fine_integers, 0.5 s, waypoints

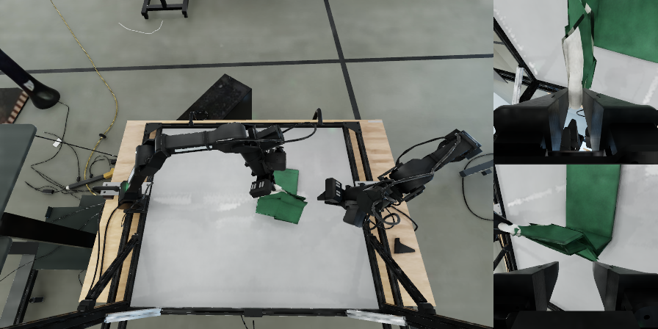R -41 -227 197, 11 66 -74, -10 -73 -67, 37. L 3 -66 199, -42 -47 -78, 91 -17 -38, 12. Camera -248 7 915, 42 2 -91, 0 -100 -2
-4112,-22664,19747,-24007,1702,-867,3709,290,-6580,19887,21288,19798,-10179,1220

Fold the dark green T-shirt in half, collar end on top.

-4115,-22669,19760,-23994,1705,-856,3846,2805,-7017,19295,20815,20352,-10656,0
